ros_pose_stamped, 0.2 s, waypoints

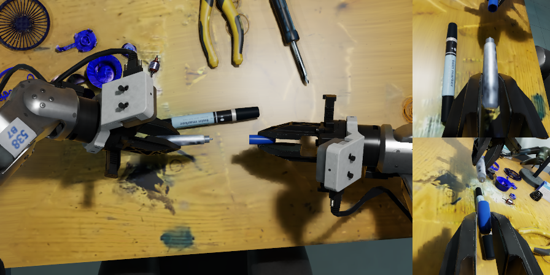R 194 -95 78, 14 96 -23, 92 -4 39, 12. L 202 22 77, -21 -82 -53, -93 1 36, 13. Camera 155 -5 721, 7 -2 -100, -7 -100 2
right_pose: {position: {x: 0.1943, y: -0.0949, z: 0.0784}, orientation: {x: -0.474, y: -0.624, z: -0.543, w: 0.302}}
right_gripper: {position: 0.0115}
left_pose: {position: {x: 0.2017, y: 0.0221, z: 0.0772}, orientation: {x: 0.672, y: -0.560, z: 0.206, w: 0.438}}
left_gripper: {position: 0.0130}

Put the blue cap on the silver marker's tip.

right_pose: {position: {x: 0.1979, y: -0.0923, z: 0.0820}, orientation: {x: -0.465, y: -0.617, z: -0.556, w: 0.306}}
right_gripper: {position: 0.0000}
left_pose: {position: {x: 0.2069, y: 0.0157, z: 0.0827}, orientation: {x: 0.663, y: -0.568, z: 0.211, w: 0.439}}
left_gripper: {position: 0.0000}
